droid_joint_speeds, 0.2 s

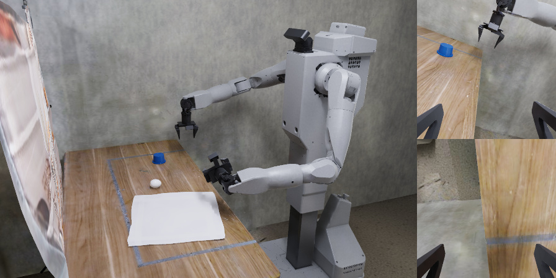R joints -39 -61 48 85 19 -21 83, 581 -451 123, 0 0 -100, 100 -9 0, 89. L joints 20 22 -18 -73 30 17 80, 599 82 158, 0 -100 1, -93 1 36, 89. Torso joints -187. Base. Head 0 50. Camera 1167 1651 904, -31 -89 -34, -94 33 0

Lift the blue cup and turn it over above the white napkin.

[0.00, 0.00, 0.00, 0.00, 0.00, 0.00, 0.00, 0.01, 0.00, 0.00, 0.00, 0.00, 0.00, 0.00, 0.00, 0.01, 0.000, 0.045, 0.011, 0.00, 0.00, 0.00]
